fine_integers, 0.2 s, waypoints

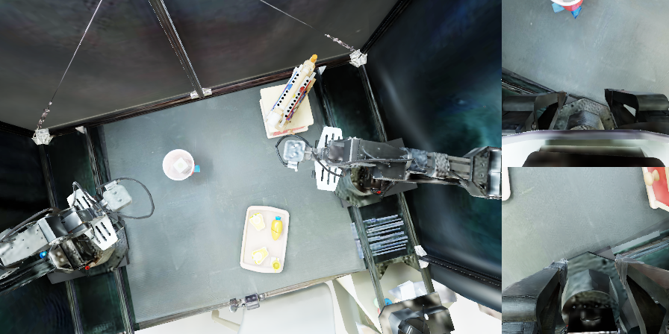R 72 -279 255, 4 10 -99, 92 -39 0, 39. L 74 282 254, 4 -10 -99, -92 -39 0, 47. Camera 41 -83 1002, 9 -3 -100, -25 -97 0
7247,-27865,25473,-25652,-17035,-1346,3912,7433,28153,25444,25691,-17023,1368,4681

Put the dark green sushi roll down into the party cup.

7244,-27874,25451,-25654,-17029,-1349,3992,7394,27956,25240,25713,-17088,1304,4555
